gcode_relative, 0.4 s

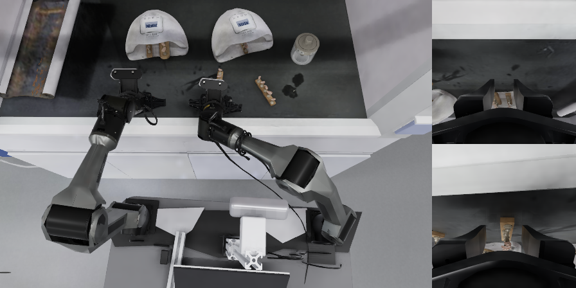R 387 59 28, 73 -7 -68, 8 100 -2, 46. L 334 285 95, 53 2 -85, -4 100 0, 29. Camera -44 40 852, 31 2 -95, 5 -100 0

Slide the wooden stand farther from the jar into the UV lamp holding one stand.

T1 G91 G1 X1.4 Y-0.5 Z-10.9 A-0.5 B0.2 C0.1 S46.0
T2 G91 G1 X0.0 Y0.0 Z0.0 A0.0 B0.0 C0.0 S28.5
